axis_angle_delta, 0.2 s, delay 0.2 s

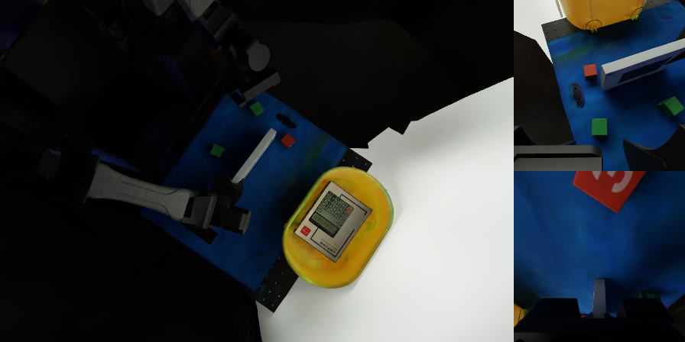R 430 -6 57, 1 39 -92, -100 2 0, 12. L 334 197 82, 57 -23 -79, -38 -93 0, 69. Camera 517 -55 1066, -6 9 -99, 83 56 0

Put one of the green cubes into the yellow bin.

right position: 0.3 -1.1 4.2; rotation: -0.22 -0.97 0.12 5.4; gripper: 0.0
left position: -0.1 0.0 0.1; rotation: 0.43 0.90 0.03 0.1; gripper: 7.0
